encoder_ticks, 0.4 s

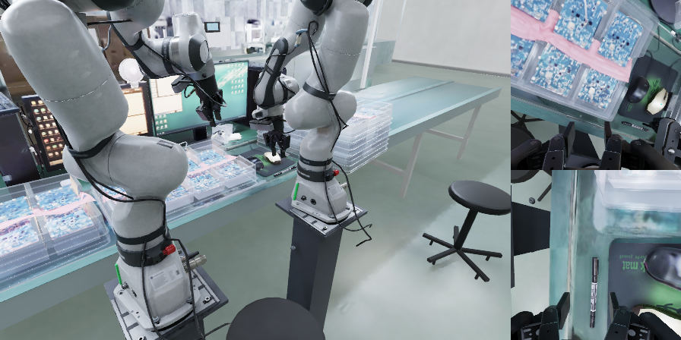R joints -8 -14 -5 -170 -11 145 -99, 262 -372 96, -19 -4 -98, 98 9 -19, 50. L joints -51 -23 0 -148 -9 143 -72, 291 -83 302, 12 -28 -95, 43 -85 31, 39. Camera -581 424 647, 69 -54 -48, -62 -79 1
1956,1888,1986,113,1919,3702,920,50,1472,1790,2043,363,1946,3670,1231,39

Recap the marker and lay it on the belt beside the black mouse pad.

1969,1858,1982,145,1949,3617,900,50,1472,1791,2043,364,1946,3670,1231,40
